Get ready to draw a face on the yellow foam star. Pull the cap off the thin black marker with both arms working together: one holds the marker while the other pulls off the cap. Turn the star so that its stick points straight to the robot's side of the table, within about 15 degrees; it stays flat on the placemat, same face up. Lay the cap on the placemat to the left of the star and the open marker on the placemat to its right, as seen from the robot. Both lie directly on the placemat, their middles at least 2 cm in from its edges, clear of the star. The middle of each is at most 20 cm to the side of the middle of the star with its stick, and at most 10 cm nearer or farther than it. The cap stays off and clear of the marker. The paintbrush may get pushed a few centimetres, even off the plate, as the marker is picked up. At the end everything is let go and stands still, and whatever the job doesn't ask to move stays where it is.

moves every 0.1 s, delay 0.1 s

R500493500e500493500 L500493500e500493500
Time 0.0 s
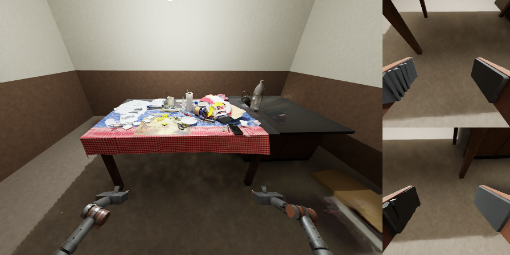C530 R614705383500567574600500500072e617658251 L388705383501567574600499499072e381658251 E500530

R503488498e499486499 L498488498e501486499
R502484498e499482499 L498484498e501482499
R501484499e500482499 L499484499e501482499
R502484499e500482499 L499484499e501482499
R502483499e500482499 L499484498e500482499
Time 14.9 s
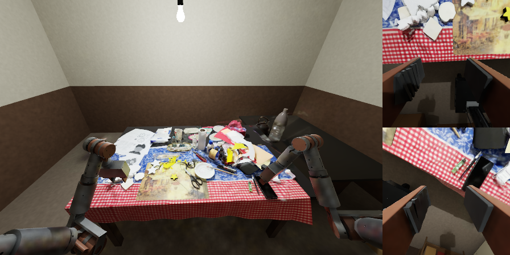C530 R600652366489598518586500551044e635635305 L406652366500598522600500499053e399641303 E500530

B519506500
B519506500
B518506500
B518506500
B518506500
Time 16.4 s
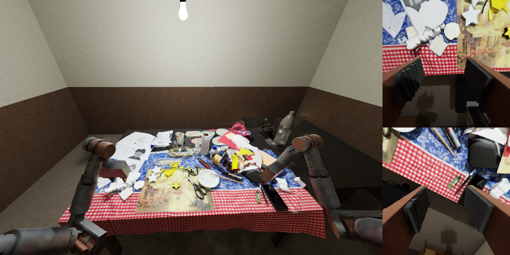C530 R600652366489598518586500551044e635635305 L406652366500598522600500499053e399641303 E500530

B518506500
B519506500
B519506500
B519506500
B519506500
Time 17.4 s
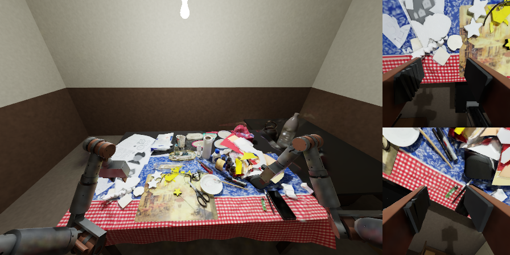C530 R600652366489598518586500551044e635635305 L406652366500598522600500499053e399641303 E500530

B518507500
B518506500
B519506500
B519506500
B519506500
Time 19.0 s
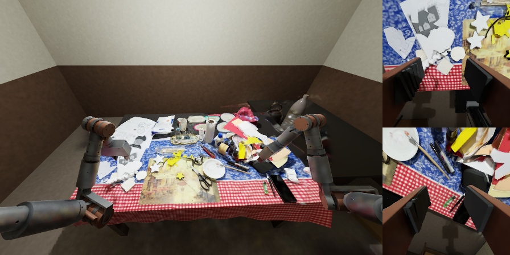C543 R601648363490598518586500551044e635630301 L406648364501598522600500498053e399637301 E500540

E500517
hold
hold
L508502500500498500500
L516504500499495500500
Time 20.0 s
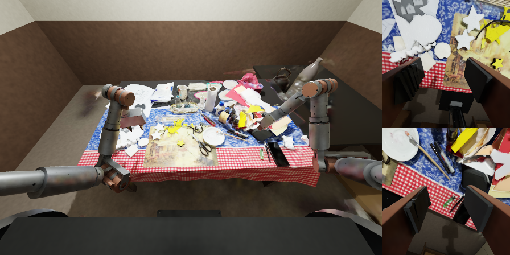C552 R601645361490598518586500550044e635628300 L431653362498599515597498525053e417632297 E500552

L561517497495484498500e522490501
L559517498495484499500
L560516499496484498500
L561516498496484498500
L560517498496484499500e505482520
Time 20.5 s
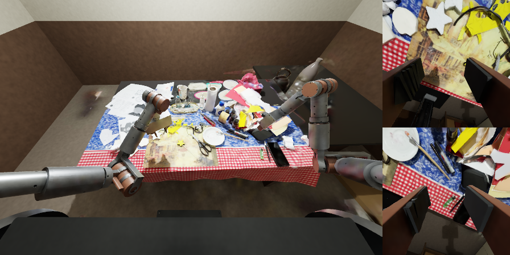C552 R601645361490598518586500550044e635628300 L460662361498600507585498553053e431627297 E500552

L554518499496484499500e503480523
L548519500496484499500
L532523500497491499500
L516526500
L505522499e490499508
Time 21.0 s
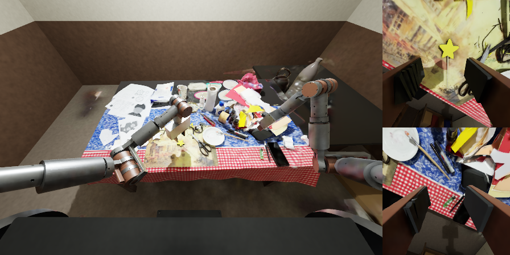C552 R601645361490598518586500550044e635628300 L485674361501600500570499571053e434618305 E500552

L501516499e486500510
L498508501
hold
hold
hold
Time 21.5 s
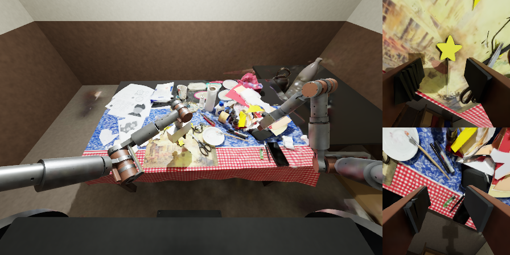C552 R601645361490598518586500550044e635628300 L485679361500600500570500571053e431619307 E500552

L504506497501500500490
L508512493501500500490
L512517489500501500484
L514519488500500500486e498497505
L511518490500500501487e494496509
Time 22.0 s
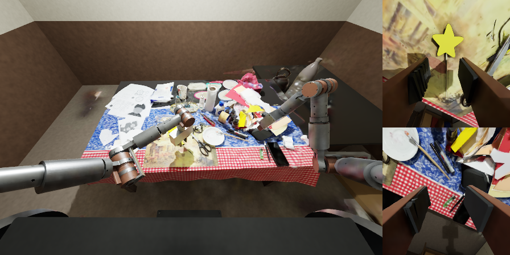C552 R601645361490598518586500550044e635628300 L490684357501600501570499571034e432620305 E500552

L505517494500501501491
L504514497500500500495
L502512499
L500507499e495496507
Le494496508
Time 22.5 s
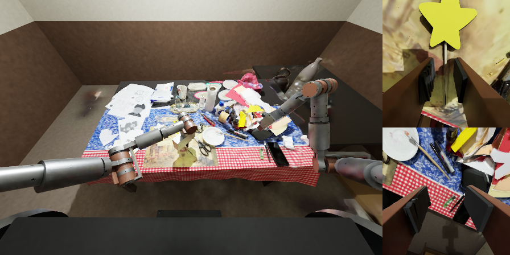C552 R601645361490598518586500550044e635628300 L492692355500600500570499572023e431619307 E500552

L498499502
hold
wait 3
L500501500
L500502500
L500502500
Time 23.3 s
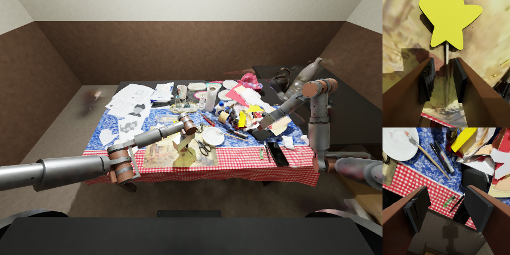C552 R601645361490598518586500550044e635628300 L492693355500600501570499572023e429618308 E500552

L500502500e494493510
L500502500e493492511
L498502502
L500502500
L500500500
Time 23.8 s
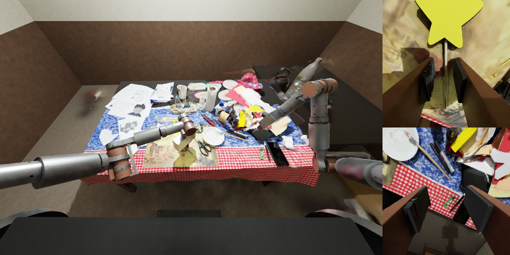C552 R601645361490598518586500550044e635628300 L492693355500600501570499572023e428616311 E500552

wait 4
L500499500
L500499500500500500495
L500499500500500500495
L499499500500500500490
L500499500500500500490
L500500500500500500493
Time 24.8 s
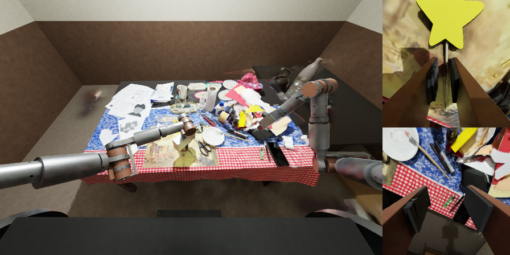C552 R601645361490598518586500550044e635628300 L492693355500600501570499572011e428616311 E500552

L500500500500500500494
L500499500500500500495
hold
hold
hold
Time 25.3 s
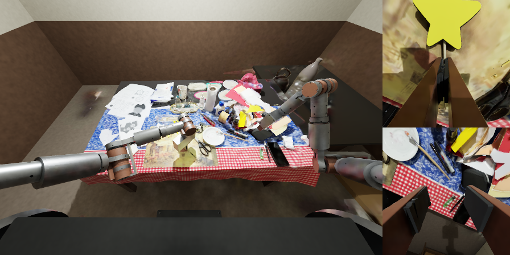C552 R601645361490598518586500550044e635628300 L492693355500600501570499572001e428616311 E500552

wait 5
L500497500
L499494500
L498496499500507500500
L496499498500513500500
L492500497500520500500
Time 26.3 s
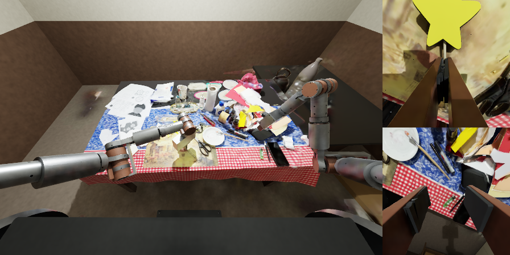C552 R601645361490598518586500550044e635628300 L492692355500600501575499567001e426617312 E500552

L490500496500527500500
L489500496500529500500
L488500496500529500500
L489500497500526501500
L491500497500522501500
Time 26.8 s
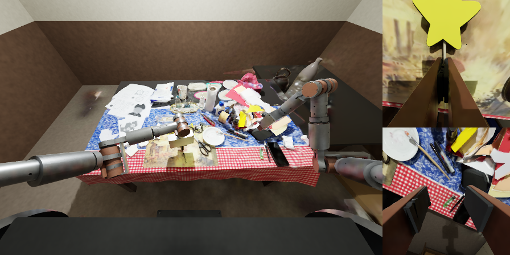C552 R601645361490598518586500550044e635628300 L486692352500600500599500517001e419618314 E500552

L494500498500517500500e495507495
L495501499500513500500e498508493
L498503497499507500500
L498504499
L499502499500501500521
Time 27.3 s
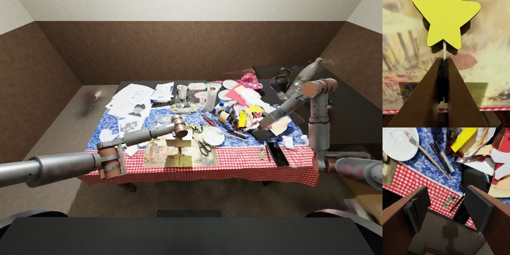C552 R601645361490598518586500550044e635628300 L484692352500600500600500497001e416620313 E500552

L500501499500501500521
L500500500500500500508
hold
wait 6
R494504505499497499500 L500492500
R489509509498494498500 L500484500
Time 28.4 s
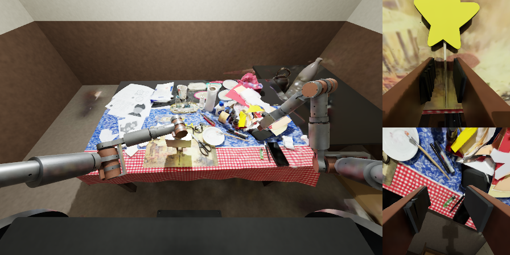C552 R600646362490598517586500552044e634627301 L484692351500600500600500495022e415620314 E500552

R479519516497487496493 L496475502501505499500
R471527523495481495493e488486519 L491468504502510498500
R465531527494477494493e479482525 L486473506504521495500e476506501
R463533530494475493495 L483480507506530493500e468511498
R464535527494478494495 L479484506506532493500
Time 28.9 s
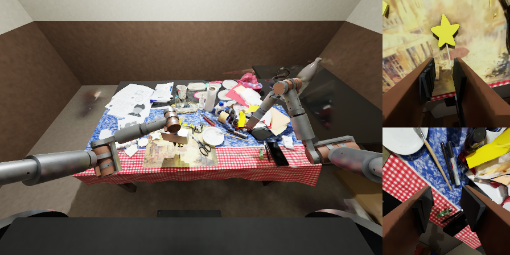C552 R588659373495600507565498576035e627622308 L480679353506600504596496471022e408620316 E500552

R469535524494481494500 L478483507507532494500
R481534513497489497500 L477483508507532494506
R492532504 L477483508506533494506e462500500
R499525499 L476483508507532494500e464499498
R500517499 L478483507506532493500
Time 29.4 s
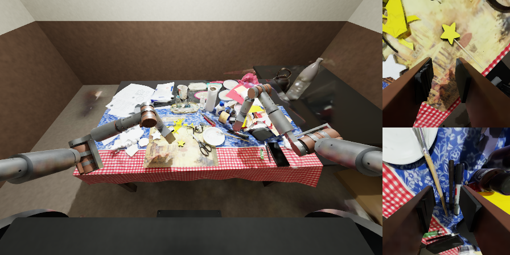C552 R577677381500600501547500588031e614618315 L469670356522597507558493419028e386619318 E500552

R500508500 L478484508506530494500
L479484508506527494500
L483487506504523495500
L486489505504518496500
L490492504503512498505
